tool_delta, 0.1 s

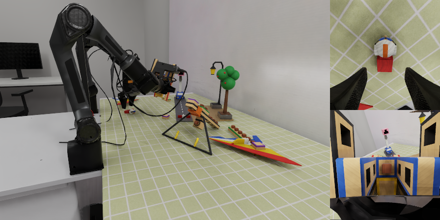R -14 129 812, 18 19 96, 94 24 -23, 31. L -211 272 1012, -7 100 4, -44 1 -90, 58. Camera 319, 0 28 96, 100 -1 0

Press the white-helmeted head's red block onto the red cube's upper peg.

R500500500500500500469 L500500512500501501501
